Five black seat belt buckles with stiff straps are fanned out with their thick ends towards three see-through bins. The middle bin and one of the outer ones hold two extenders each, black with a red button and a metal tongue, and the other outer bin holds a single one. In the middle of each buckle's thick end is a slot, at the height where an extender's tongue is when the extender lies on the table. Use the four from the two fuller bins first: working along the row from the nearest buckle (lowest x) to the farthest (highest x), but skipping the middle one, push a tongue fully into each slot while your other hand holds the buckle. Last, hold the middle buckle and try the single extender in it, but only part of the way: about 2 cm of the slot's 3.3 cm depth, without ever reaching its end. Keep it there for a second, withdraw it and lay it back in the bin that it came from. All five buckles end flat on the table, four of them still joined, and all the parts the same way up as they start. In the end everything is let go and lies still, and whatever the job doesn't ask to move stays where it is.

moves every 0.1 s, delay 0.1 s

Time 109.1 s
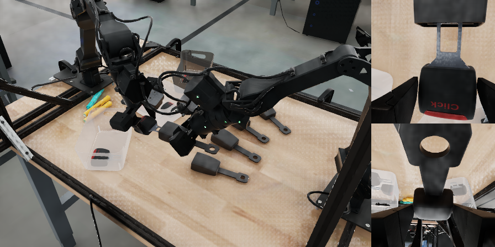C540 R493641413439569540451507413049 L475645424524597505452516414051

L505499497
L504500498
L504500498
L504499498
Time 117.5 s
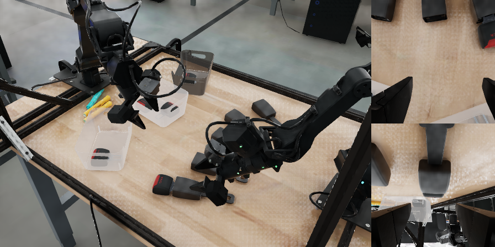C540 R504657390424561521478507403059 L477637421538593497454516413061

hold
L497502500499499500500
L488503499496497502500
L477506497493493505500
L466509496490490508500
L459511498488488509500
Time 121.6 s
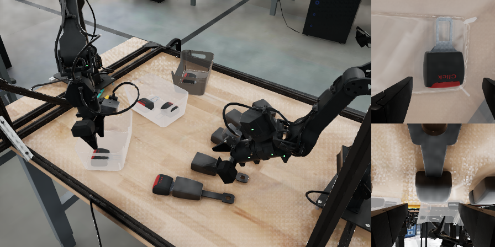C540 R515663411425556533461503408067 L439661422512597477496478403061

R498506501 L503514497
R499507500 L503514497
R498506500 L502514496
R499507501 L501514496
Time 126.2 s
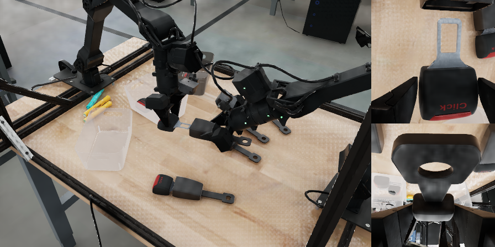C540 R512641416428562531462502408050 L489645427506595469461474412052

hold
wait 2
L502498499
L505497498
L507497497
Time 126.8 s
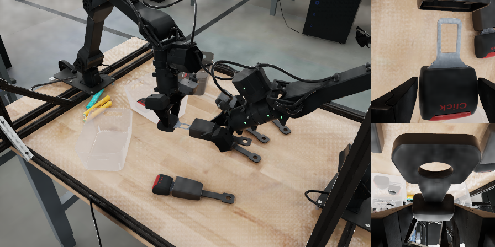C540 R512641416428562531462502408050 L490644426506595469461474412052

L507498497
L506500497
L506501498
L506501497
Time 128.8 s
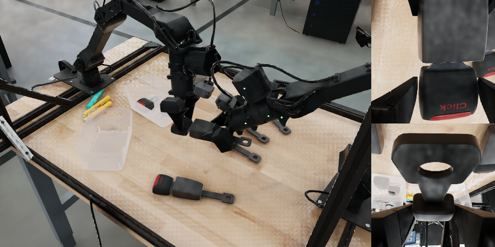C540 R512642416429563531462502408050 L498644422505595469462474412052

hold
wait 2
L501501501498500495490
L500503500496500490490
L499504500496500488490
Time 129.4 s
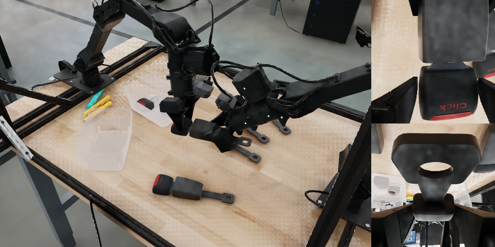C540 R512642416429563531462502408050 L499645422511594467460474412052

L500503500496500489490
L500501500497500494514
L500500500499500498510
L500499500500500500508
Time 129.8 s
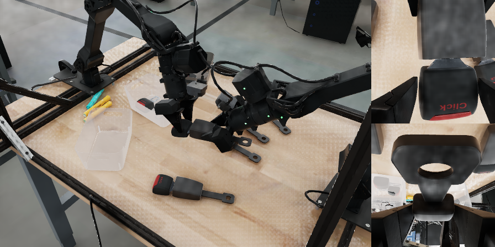C540 R512641416428563531462502408050 L499646422520591463457474414061

hold
hold
hold
L498493504
L496484507
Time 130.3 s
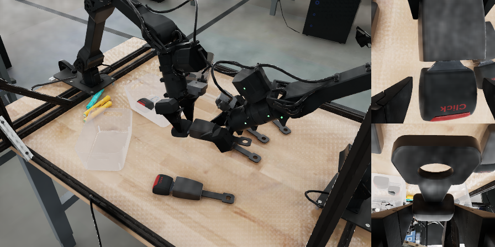C540 R512641416428563531462502408050 L499645422520591463457474413061

L494477509
L494474509
L496484506504514494500
L499494502507529488500
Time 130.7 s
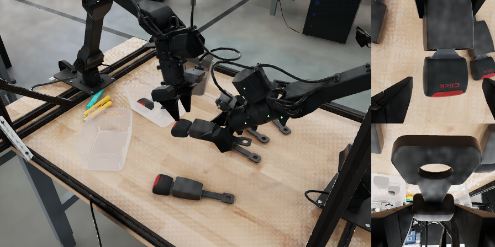C540 R512641416428563531462502408050 L497636426520591463452477415061

L500500500509536485500
L500500499509536485500
L499501500510536485500
L500500500509536484500
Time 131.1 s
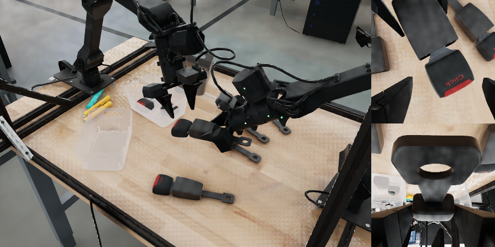C540 R512641416428563531462502408050 L497636426520591464414499450061

L500500500509536484500
L500499500509536485500
L499499500510536485500
L500499500509535485500
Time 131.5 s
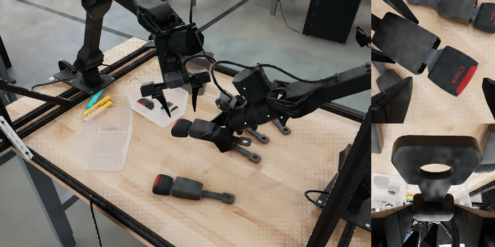C540 R512641416428563531462502408050 L498636426520591465402521499061

L500500500509535485500
L500500500509536485500
L499500500506522491500
L500499500502507497500
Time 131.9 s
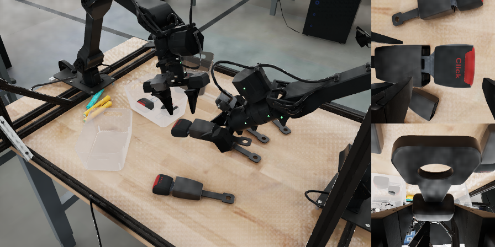C540 R512641416428563531462502408050 L498636426521591465418536545061

hold
hold
hold
hold
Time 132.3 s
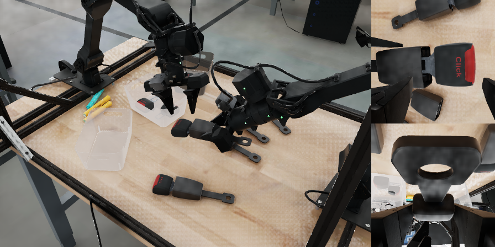C540 R512641416428563531462502408050 L498636426521591465417535543061

R501505498500500501490
R501510496501500502490
R502513496501500502490
R503513496501500502490
R503514496
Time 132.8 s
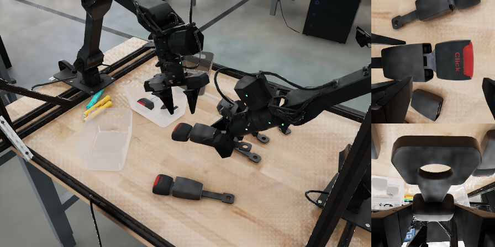C540 R513646415427560531462502407050 L498636426521591465417535543061

R502514496501500502490
R502513497
R502513498501500502490
R502514498
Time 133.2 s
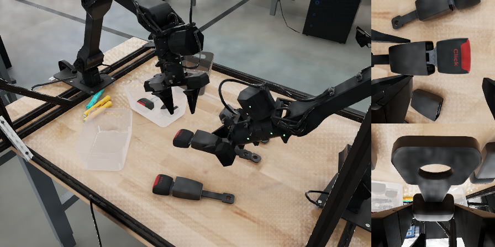C540 R514651413425558532462502407050 L498636426521591465417535543061

R502514497500500502490
R502514497
R502514498
R501514499501500501490
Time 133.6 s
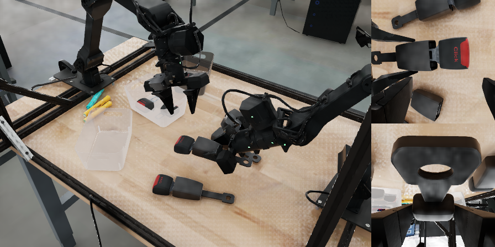C540 R514656412424557532463502407050 L498636426521591465417535543061

R501515498
R501514498
R502514499
R502514500
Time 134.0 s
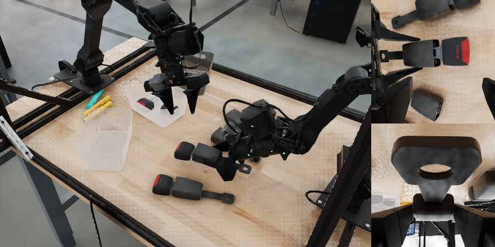C540 R514662411423556532463503407050 L498636426521591465417535543061

R501513500500501501490
R500514500
R500514500
R498511501
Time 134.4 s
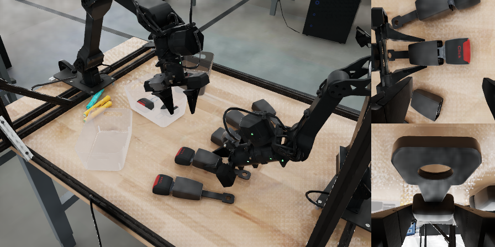C540 R514667412423555533462502408050 L498636426521591465417535543061

R498510501
R498507501
R499505500
R500502500500500500519
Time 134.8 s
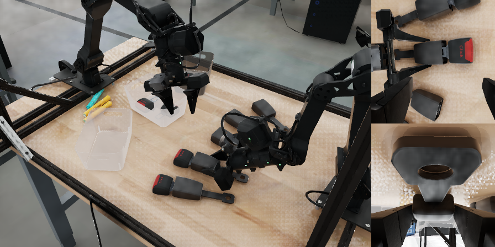C540 R513670412423555533462502408050 L498636426521591465417535543061

R501501500500500500519
R501501500500500500517
R501502500
R502502500
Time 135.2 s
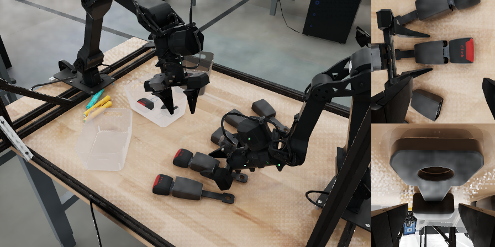C540 R513669412423554533462502408067 L498636426521591465417535543061

R502502499
hold
R502493499
R504485499
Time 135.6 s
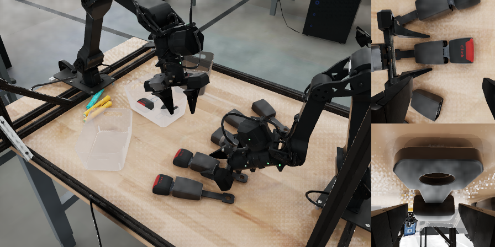C540 R513669412423554533462502408067 L498636426521591465417535543061

R507475497
R509468496
R506479498
R502493500
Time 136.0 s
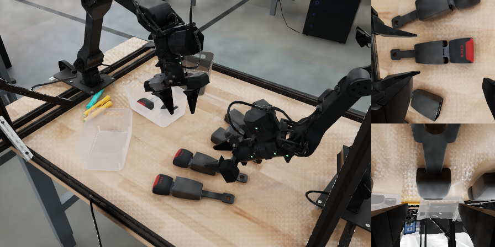C540 R517659411423555533462502408067 L498636426521591465417535543061

hold
hold
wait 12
L500502506501501500500
L501506524504502500500
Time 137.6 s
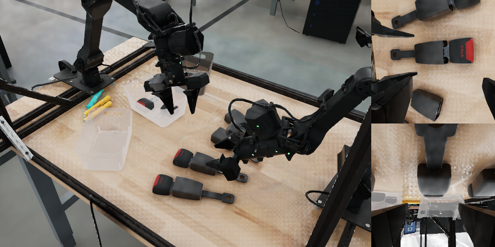C540 R516659411423554533462502408067 L498636426520592466417535544061

L500511546507505500500
L496515564510507501500
L489519574511508502500
L481521576510509504500
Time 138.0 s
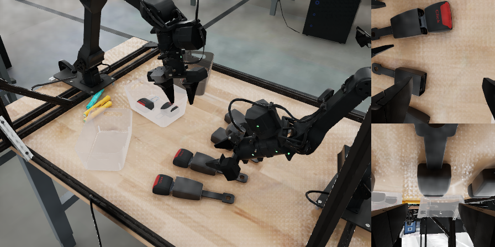C540 R516659411423554533462502408067 L496642450516595475421528554061

L475522572509510505500
L472520562507509505500
L475516546505507504500
L483510528503504503500
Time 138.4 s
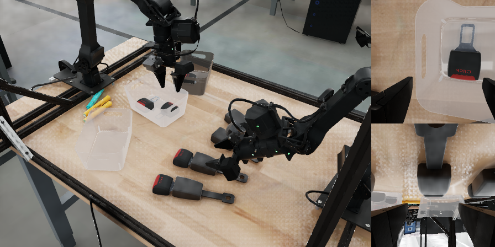C540 R516659411423554533462502408067 L486649475507598483427517566061

L493503510
L498500502
hold
hold
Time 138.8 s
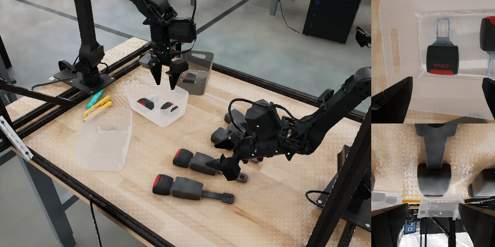C540 R516659411423554533462502408067 L484650478506598484428515567061

hold
R501500506500501499500
R505500521500505499500
R512498541500510499500
R521498558500514499500
R530497568499517499500
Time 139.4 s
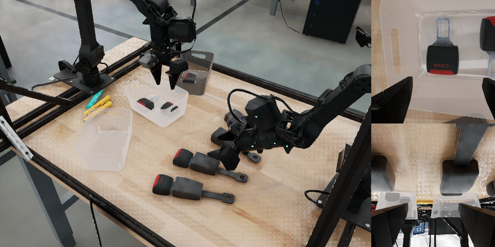C540 R521658426428555543450503413067 L484650478506598484428515567061

R538498570499519499500
R543497565500518500500
R544497556500516500500
R539497543500512500500
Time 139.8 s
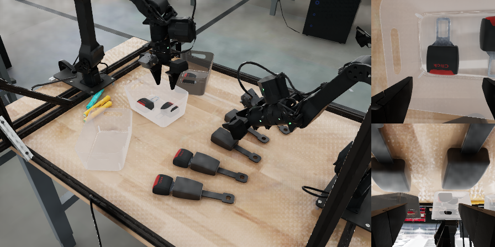C540 R538657452442556559430502428067 L484650478506598484428515567061

R525499526500508500500
R510500510500503500500
R502500502
R500500500
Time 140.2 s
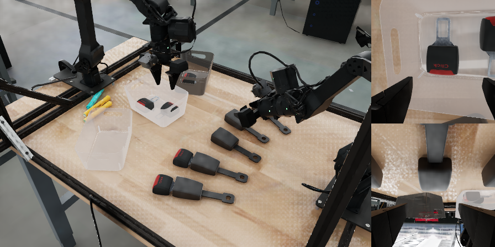C540 R544657458446556562426503433067 L484650478506598484427515567061

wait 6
R499503500 L501506499
R499506501 L501511498
R499507501 L501513497499501501500
R499506501 L502513498498501501500
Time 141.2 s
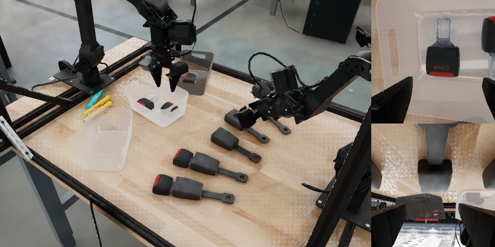C540 R544659459445556562426502433067 L484653477506598483427515567061

R499507501 L503513498498500501500
R499507501 L502514498498500502500
R499507501 L502513498
R499507501 L501514498498500501500
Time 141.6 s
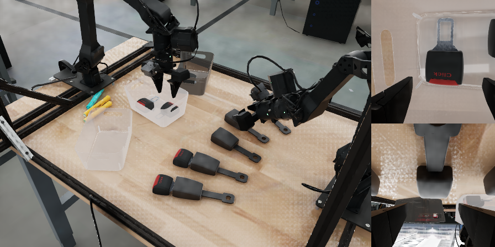C540 R543661459445556562426502433067 L485658476503598480427516567061

R500507501 L502513498
R499507501 L501513497
R499507501 L501513497
R499507501 L501514497
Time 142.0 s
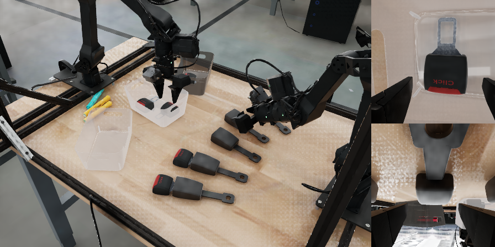C540 R543664460445556562426502433067 L485663475503598479427516567061

R499507501 L500514497
R499507501 L501513497
R499508501 L501511497
R499509501 L501511498
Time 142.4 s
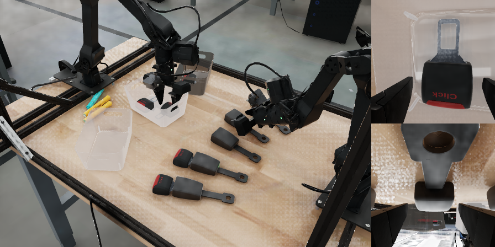C540 R542667460445556562426502433067 L485668474503598479427517567061

R499508501 L500508498
R499506501 L500506499
R500503500500500500460 L500503499500500500460
R500501501500500500460 L500502500500500500460
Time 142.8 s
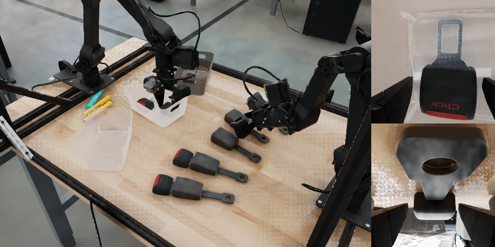C540 R542670460445556562426502433056 L485671473503598479427517567051

R500500500500500500460 L500501500500500500460
R500500500500500500460 L500501500500500500460
R500500500500500500460 L500501501501500501460
R500500500500500500460
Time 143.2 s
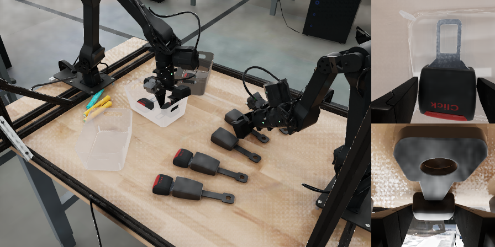C540 R542670460445556562426502433050 L485671473503598479427517567051

R500495500 L500496501
R500490500 L499492501
R499478501 L498481502
R498468502499500499490 L498472503
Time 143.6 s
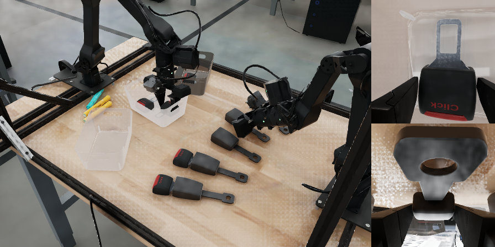C540 R542666460445557562426502433050 L485668474502598480427515566051

R497460502 L497464506
R497455502498500498490 L495460506
R497457503 L496462506
R497460503498500498490 L496466505
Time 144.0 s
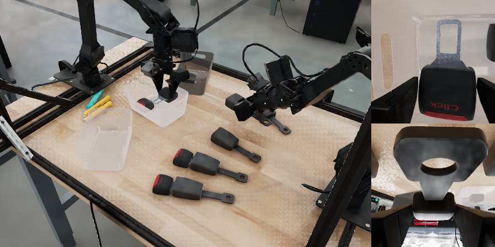C540 R541650461447560560426502433050 L483653476502598480427515566051

R498472502 L498475504
R498480501499500499490 L498482503
R499491501 L499491501499485503490
R499495501 L500497500498469507490
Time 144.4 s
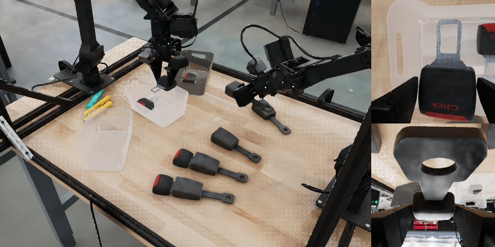C540 R540641462448562559426502433050 L483646477502598480424515563051

L500499500497460509490
L500499500498461509490
L500499500498461509490
L500499499498461509490
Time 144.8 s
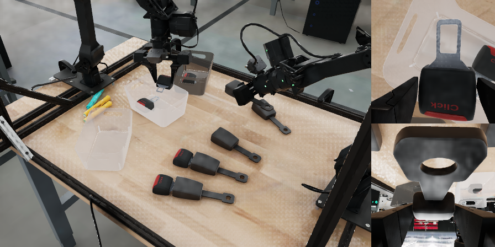C540 R540641462448562559426502433050 L483646478502598479401505511051

L500499500499476506490
L500499500499492502490
hold
hold
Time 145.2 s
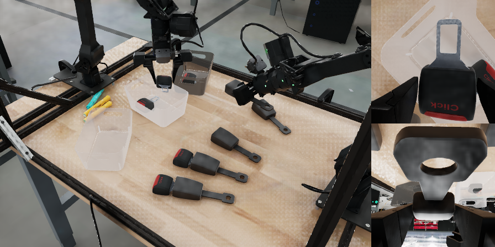C540 R540641462448562559426502433050 L482646477502598479400500491051

hold
hold
L506498500501497500490
L522497500502491498490
L541495502503482496490
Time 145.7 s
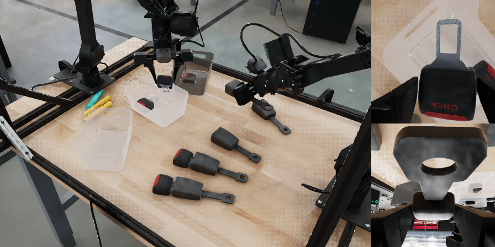C540 R540641462448562559426502433050 L486645477503598480401500486051

L557495503504475495490
L565495505504471494490
L566497506503471493490
L560499507502473493490
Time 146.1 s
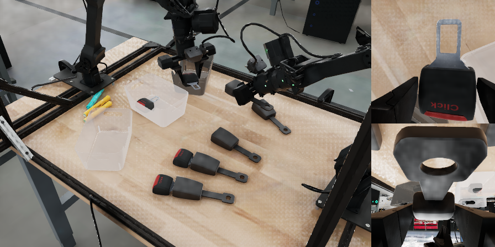C540 R540641462448562559426502433050 L510644479518598490414510451051

L548500507501477493490
L530500505501485496490
L513500503501494498490
L502500500
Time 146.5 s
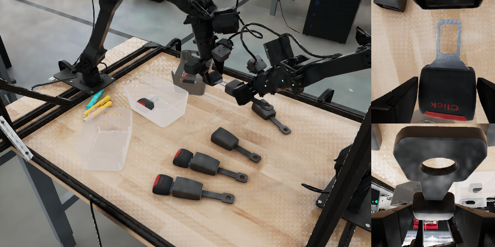C540 R540641462448562559426502433050 L524645481525597496428516433051

hold
hold
hold
hold
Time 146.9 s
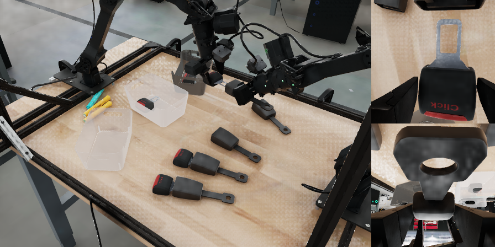C540 R540641462448562559426502433050 L523645481525597496427516433051

hold
L503498498501500500490
L504497496502501500490
L505497494
L505499495
L505501495
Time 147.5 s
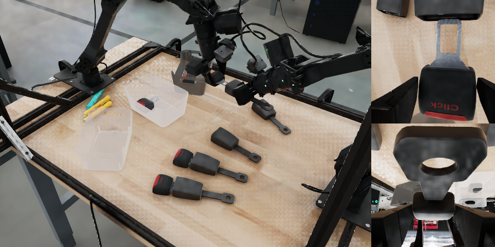C540 R540641462448562559426502433050 L525644479526597497426518435051

L505503495
L505502495
L504500495
L503499496
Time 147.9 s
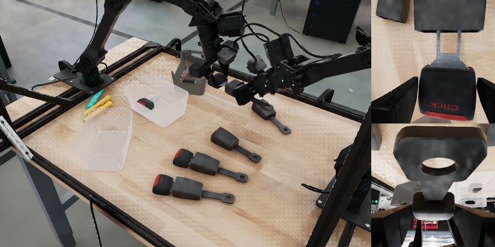C540 R540641462448562559426502433050 L527644477526597497427518435051

L503499496
L504500497
L504500497
L503499497
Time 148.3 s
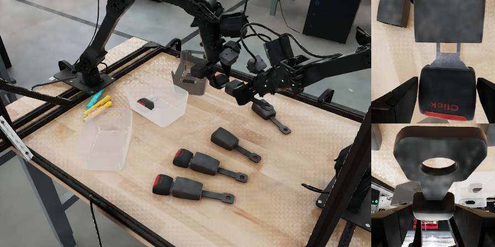C540 R540641462448562559426502433050 L529644476526597497427518435051

L503500497
L503500497
L503500497
L503500496
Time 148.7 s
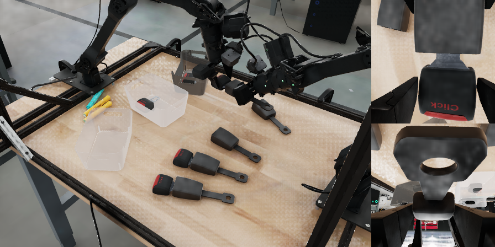C540 R540641462448562559426502433050 L530644474526597497427518435051

L503499497
L503499497
L503499497
L503500497
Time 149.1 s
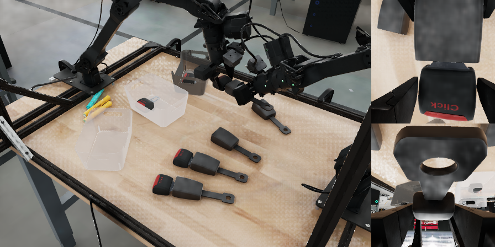C540 R540641462448562559426502433050 L531644473525597498427518434051

L502500498
hold
hold
hold
